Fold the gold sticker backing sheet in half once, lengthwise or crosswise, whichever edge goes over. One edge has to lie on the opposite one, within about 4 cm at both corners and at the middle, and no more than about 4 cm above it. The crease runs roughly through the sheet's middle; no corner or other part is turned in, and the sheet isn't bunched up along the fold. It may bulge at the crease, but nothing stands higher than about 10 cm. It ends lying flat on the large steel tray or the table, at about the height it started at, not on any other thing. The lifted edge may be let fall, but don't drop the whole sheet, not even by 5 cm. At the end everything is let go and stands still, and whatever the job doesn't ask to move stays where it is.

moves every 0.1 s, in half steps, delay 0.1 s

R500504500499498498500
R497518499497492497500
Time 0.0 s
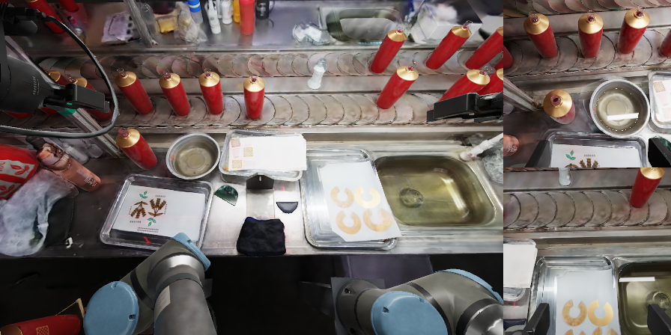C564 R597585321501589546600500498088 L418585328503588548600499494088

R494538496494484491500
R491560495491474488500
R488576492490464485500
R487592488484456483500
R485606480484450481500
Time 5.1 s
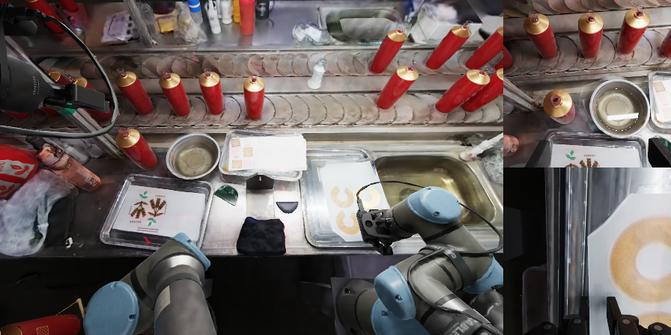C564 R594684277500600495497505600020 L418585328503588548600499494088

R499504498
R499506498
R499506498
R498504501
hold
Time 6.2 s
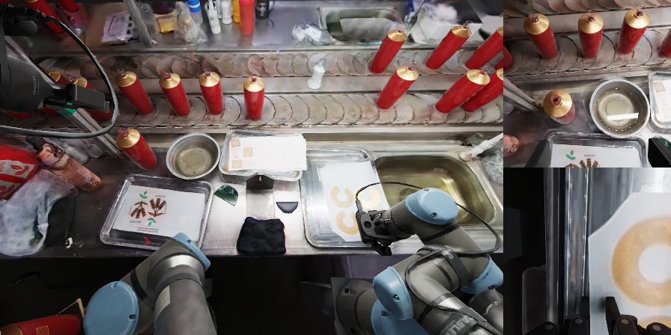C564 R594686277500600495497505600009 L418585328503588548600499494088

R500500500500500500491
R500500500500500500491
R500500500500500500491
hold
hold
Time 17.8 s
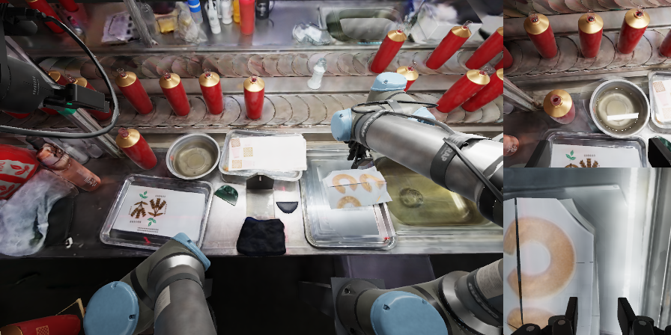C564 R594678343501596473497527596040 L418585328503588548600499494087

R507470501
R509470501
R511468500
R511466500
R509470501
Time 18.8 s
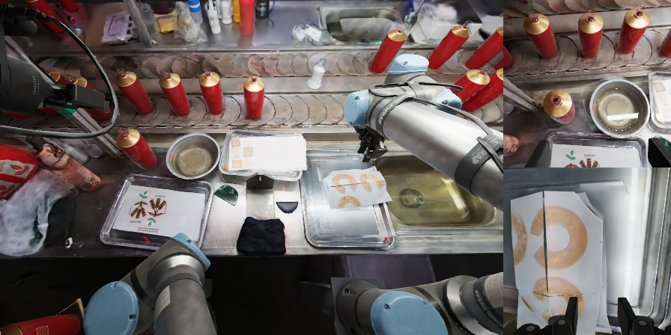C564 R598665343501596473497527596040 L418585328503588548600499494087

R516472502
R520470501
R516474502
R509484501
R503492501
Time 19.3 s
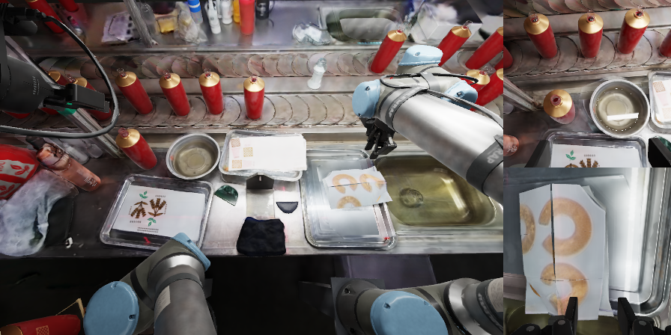C564 R602660343501596473497527596040 L418585328503588548600499494087

hold
hold
hold
hold
hold
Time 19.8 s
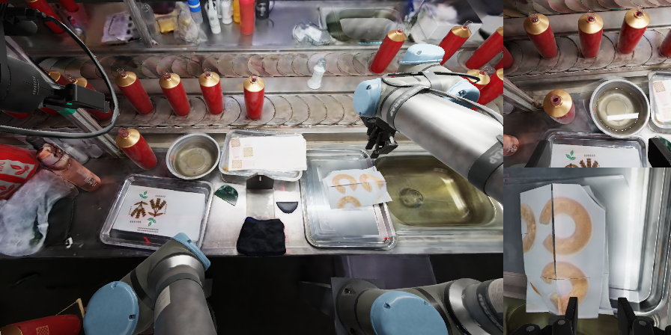C564 R602660343501596474497526596040 L418585328503588548600499494087

hold
hold
hold
hold
hold
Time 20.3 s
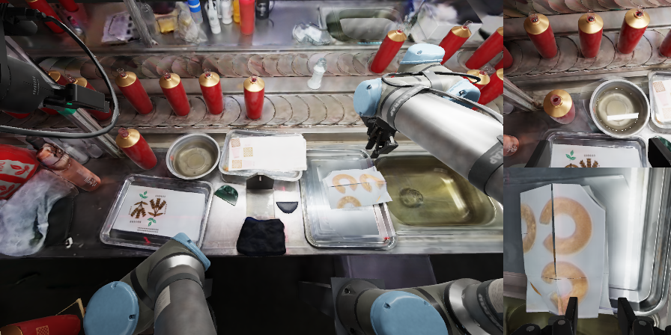C564 R602659343501596474497526596040 L418585328503588548600499494087

hold
hold
hold
hold
hold
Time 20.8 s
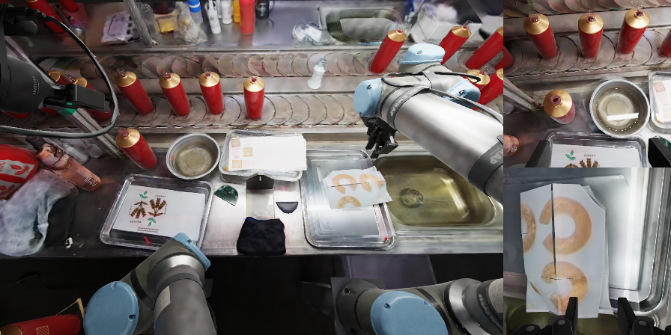C564 R602659343501596474497526596040 L418585328503588548600499494087

done
